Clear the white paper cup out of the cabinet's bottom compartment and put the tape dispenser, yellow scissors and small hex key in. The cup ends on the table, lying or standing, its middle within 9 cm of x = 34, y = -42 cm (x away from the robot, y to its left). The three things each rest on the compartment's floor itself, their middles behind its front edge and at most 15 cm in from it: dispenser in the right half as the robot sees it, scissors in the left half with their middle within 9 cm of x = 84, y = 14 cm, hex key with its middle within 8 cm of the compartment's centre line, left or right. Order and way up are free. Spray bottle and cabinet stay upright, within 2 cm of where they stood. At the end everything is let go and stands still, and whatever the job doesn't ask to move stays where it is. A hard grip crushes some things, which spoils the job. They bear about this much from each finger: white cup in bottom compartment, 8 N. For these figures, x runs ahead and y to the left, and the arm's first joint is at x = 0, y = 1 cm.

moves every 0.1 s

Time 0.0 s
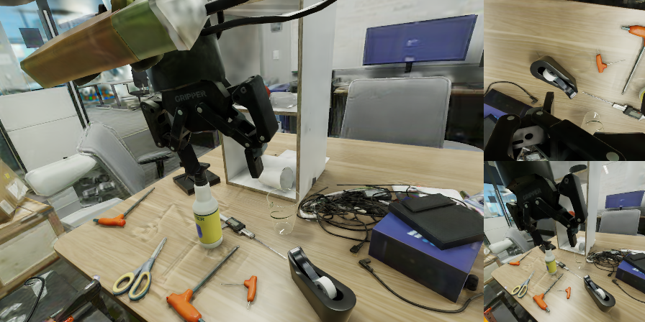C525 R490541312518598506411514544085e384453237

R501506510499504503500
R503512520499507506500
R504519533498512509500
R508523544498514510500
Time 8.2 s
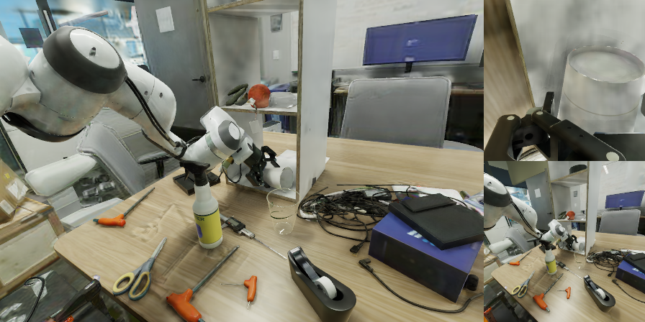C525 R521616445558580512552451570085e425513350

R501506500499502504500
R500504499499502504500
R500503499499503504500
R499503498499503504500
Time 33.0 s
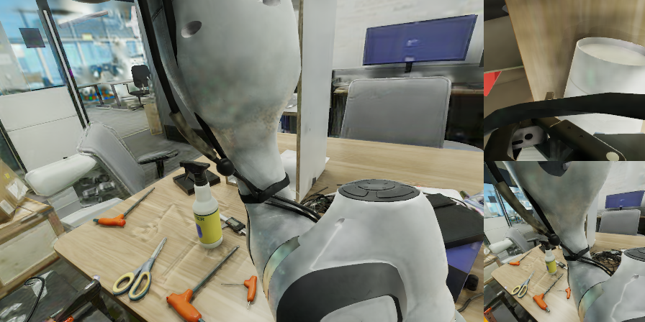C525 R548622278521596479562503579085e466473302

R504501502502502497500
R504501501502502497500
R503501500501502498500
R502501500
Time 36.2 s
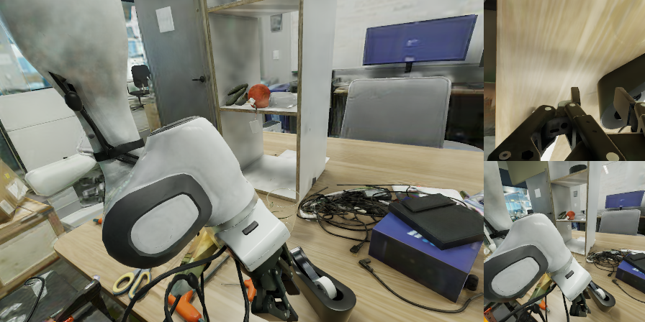C525 R510605315539592495528493596038e431456312

R465504519499494497500
R467506520498495496500
R464508524497495495500
R471508518497496496500
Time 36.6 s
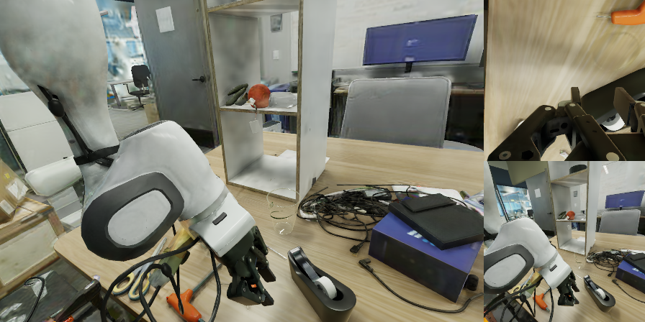C525 R501606323542591497522493597038e423457317

R471509520496497496500
R471510521496497496500
R470509523496498496500
R476508518497498497500
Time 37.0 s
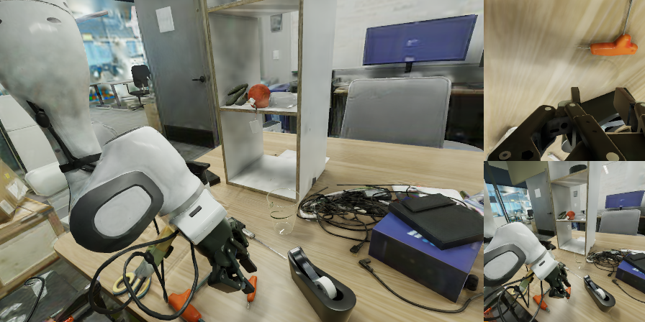C525 R493608331546589497518494598038e412461324

R480509517496500498500
R484509514496502499500
R486508514496502499500
R487507513496502499500
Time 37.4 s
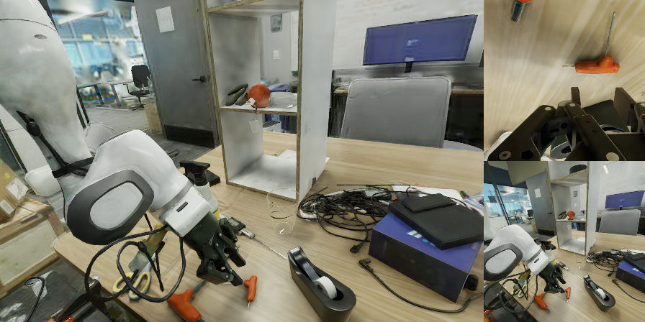C525 R488610337548588495518496598038e402465328

R491505509496502499500
R493504506496502500500
R496503504497503500500
R496503504497503500500
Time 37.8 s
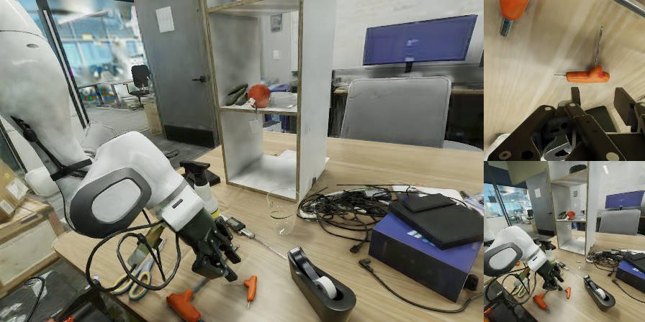C525 R486611340549587493518498598038e396468329

R495502504497503500500
R494502504497503500500
R494502504497502500500
R496502501
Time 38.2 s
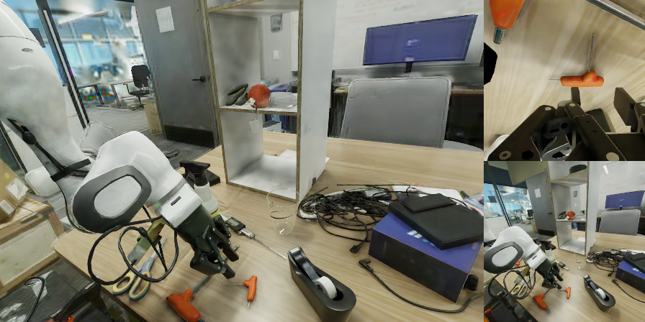C525 R485612342549587491519499598038e392470330

R498501499
R499500496
R499500496
R498499496
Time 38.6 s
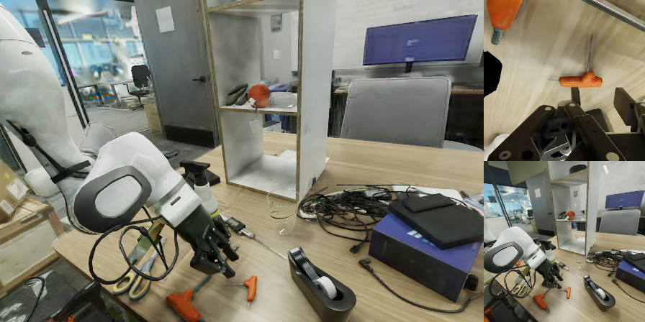C525 R485612342550586491519500598038e390471331

R498499496
R498499497
R498500498
hold
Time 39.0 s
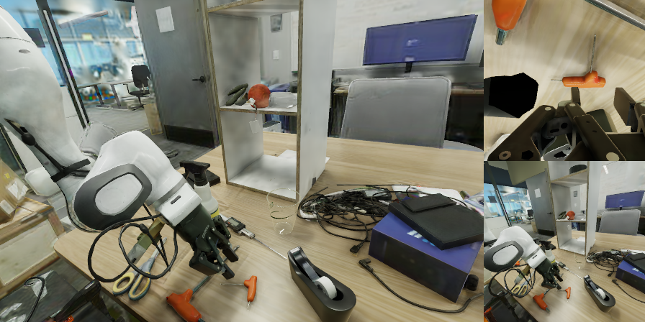C525 R484612342549587489520501598038e390471330

hold
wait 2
R500503500501501500500
R499506501
R499509501500502500500
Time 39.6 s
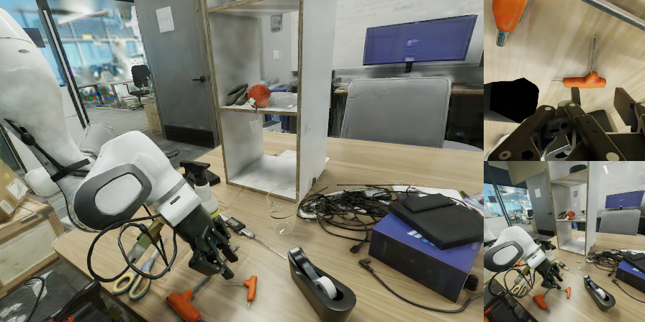C525 R484612342549587489521500598038e389471330

R499511501
R500513501500502500500
R501515502500503500500
R502516502
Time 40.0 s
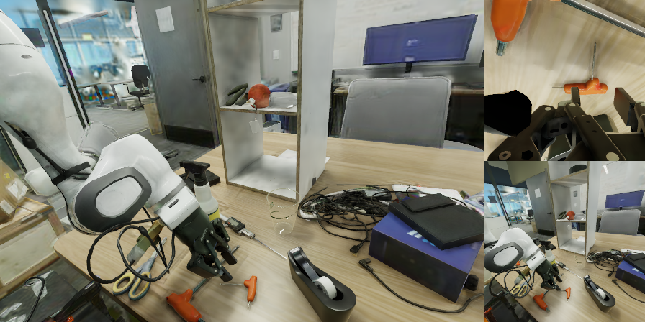C525 R483614342549587488523500597038e389472331

R503513502
R503513501
R503513501
R503513501
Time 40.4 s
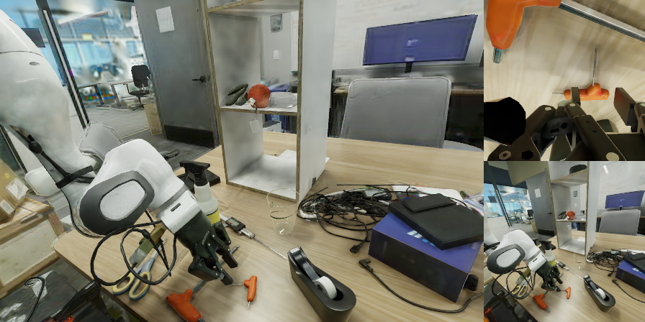C525 R483617342548587487525501597038e390475333

R503513501
R504513501
R504513502
R505513503
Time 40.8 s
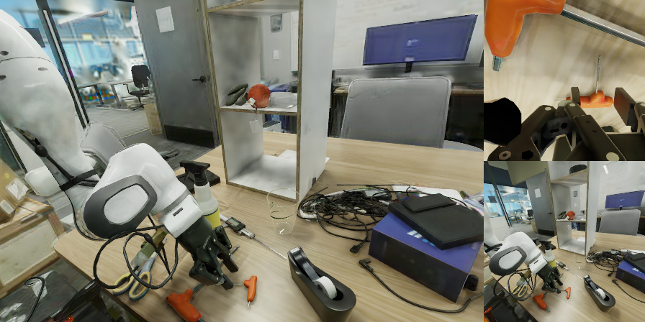C525 R483619341547587486526502597038e391476335

R505513503
R505511503
R505511503
R504511503
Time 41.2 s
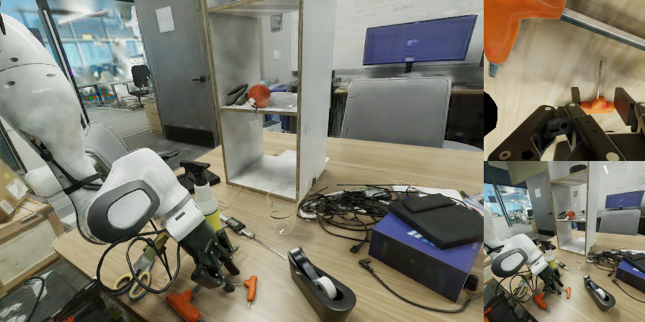C525 R484622341547587485526502597038e393478337

R504512503
R504512503
R504512503
R503512503
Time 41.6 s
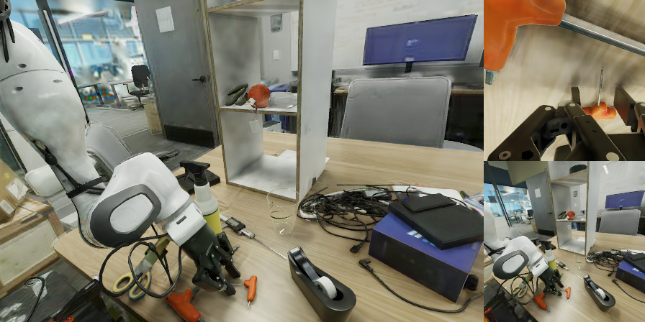C525 R484624341547587485526502597038e394480338

R503512503
R502513503
R500500500500500500500
hold
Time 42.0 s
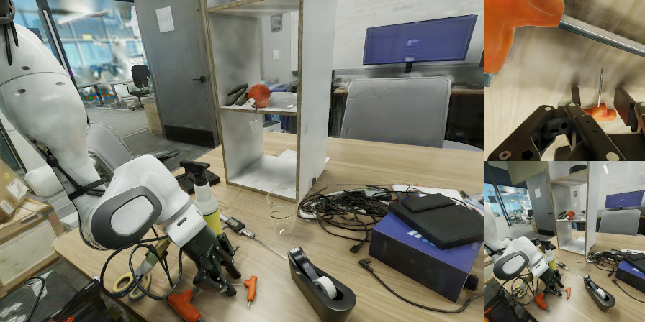C525 R484625341548587486526502597038e395481339

hold
hold
hold
R499499500
R500499500500500500462
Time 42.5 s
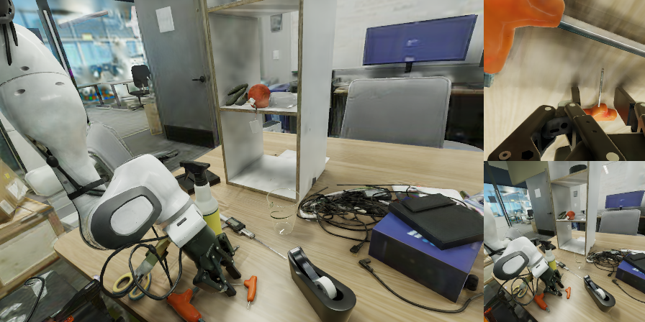C525 R484625341548587486526502596037e395481339

R500499500500500500462
R500499500500500500465
R500499500500499500474
R499500499500499500483
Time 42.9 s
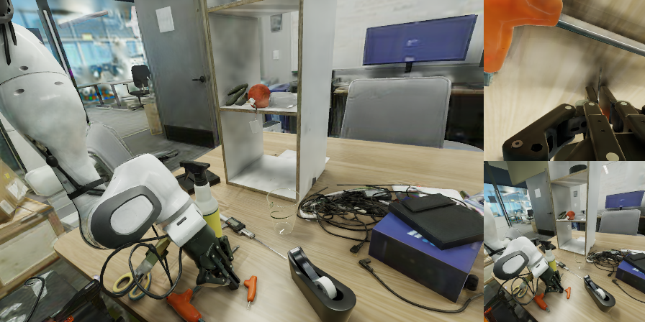C525 R485625341548587486526501596005e394481339

R499500499500499501492
hold
hold
hold
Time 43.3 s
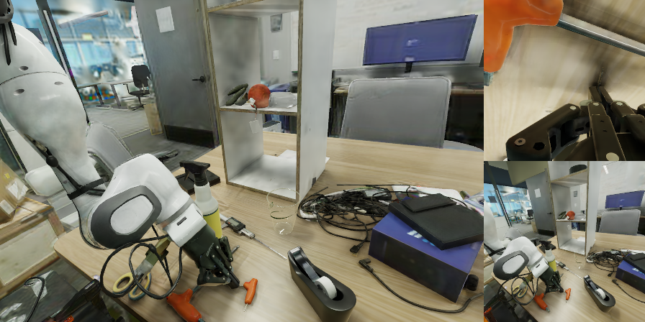C525 R485625341548587486526502597001e394481339

hold
hold
hold
hold
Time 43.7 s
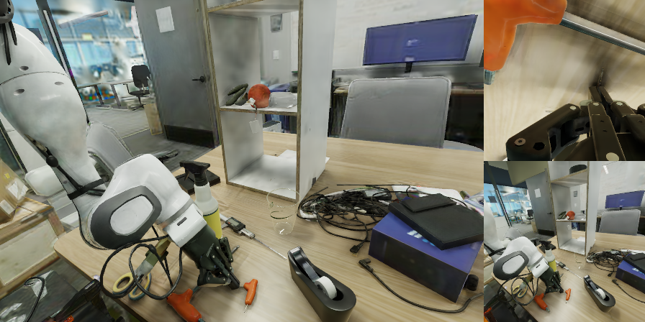C525 R485625341548587485526502597001e395480339

hold
hold
hold
hold
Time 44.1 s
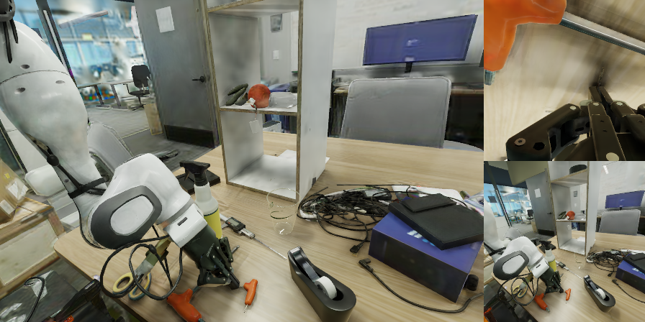C525 R484625341547587486526502597001e395480339

hold
hold
R501494501
R501488501
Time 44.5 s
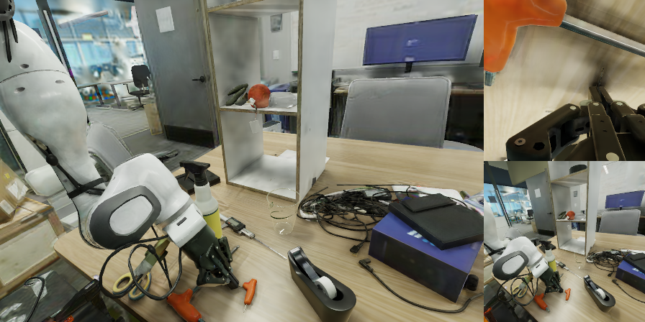C525 R484625341547587486525502597001e396480338

R501476500
R501466500
R498471499
R494481499
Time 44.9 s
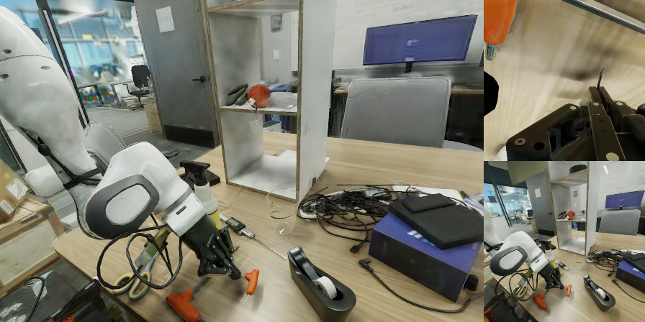C525 R485617342548587487525500597001e393475335

R494491498
R497496497
R500497497
R501497499
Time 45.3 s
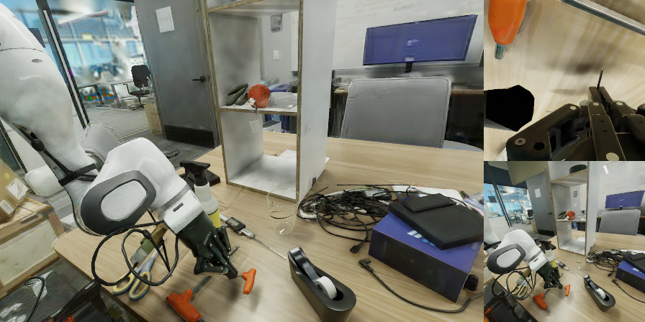C525 R484616341547587487525501597001e391473333

R500498501
hold
hold
hold
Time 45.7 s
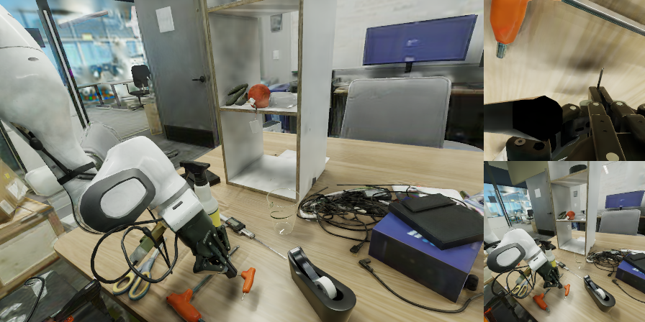C525 R484616341547587486525502597001e390473333

hold
hold
hold
hold
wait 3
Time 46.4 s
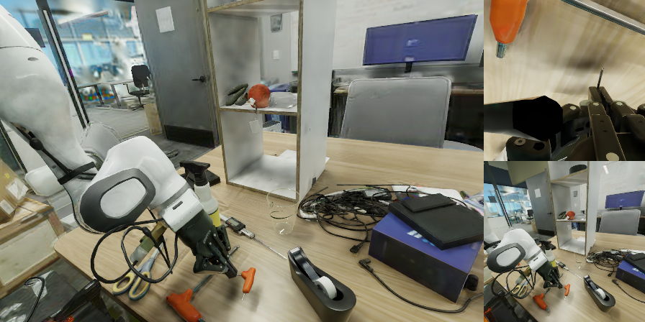C525 R484616341547587486525502597001e391473332

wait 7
R502495501501496501499
R504490502502492502499
R506479505504487504499
R506470507507482508499
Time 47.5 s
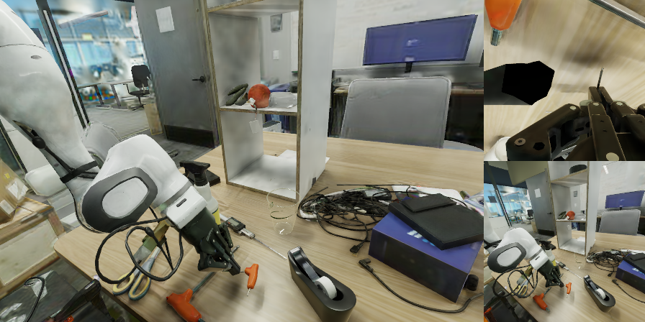C525 R486614342548587489519502598001e394471331

R505461510509479512499
R504453512511477516499
R504446517512477519499
R502443522512477520499
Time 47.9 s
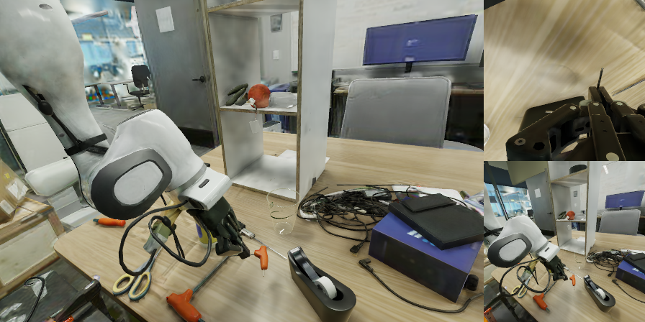C525 R492605344542591500501500600001e408459322

R500444529511477522499
R497447535509477523499
R502450547508477523499
R509450554506478522499
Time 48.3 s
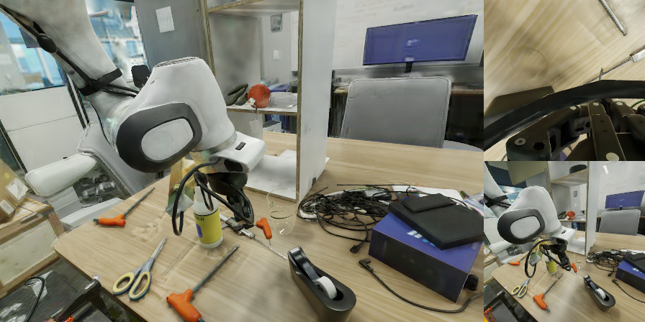C525 R495592352521597513482491598001e421447297

R512459556505481518499
R512469555503484513499
R512480551501486510499
R509493536498490506499
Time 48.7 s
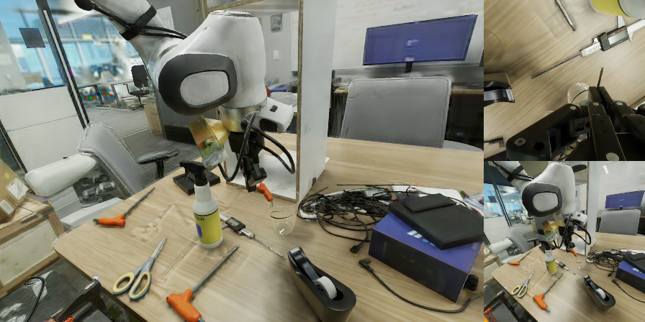C525 R498578368500598522468479592001e424446294

R512499535498491504499
R514502536498492504499
R515501542499492504499
R515501533499494503499
